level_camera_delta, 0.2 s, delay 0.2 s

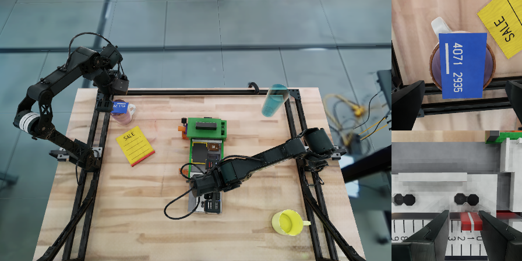R 42 867 154, -26 97 1, 5 0 100, 26. L -345 781 496, -1 100 -1, -6 -1 -100, 74. Camera 937, -1 91 42, 100 1 0

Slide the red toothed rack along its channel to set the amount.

R498500480500501500499 L500500500500500500499
